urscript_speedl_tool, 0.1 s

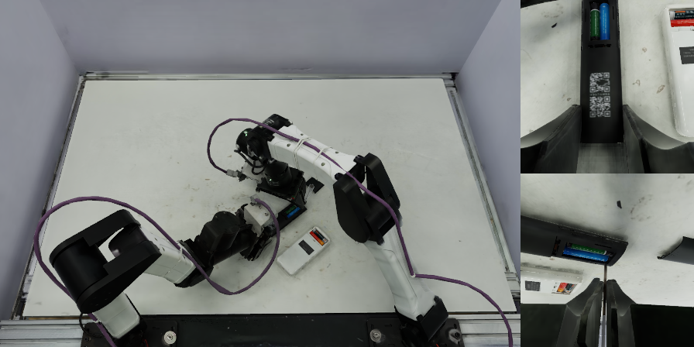R 93 903 462, 22 97 -4, 44 -6 90, 2. L 5 928 391, 69 45 56, 63 0 -78, 40. Camera 947, 0 86 51, 100 0 0

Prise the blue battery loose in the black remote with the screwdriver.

speedl(in_tool([0.000, 0.000, 0.000, 0.00, 0.00, 0.00]), a=5) # right
rq_move(255) # right
speedl(in_tool([0.000, 0.000, 0.000, 0.00, 0.00, 0.00]), a=5) # left
rq_move(199) # left
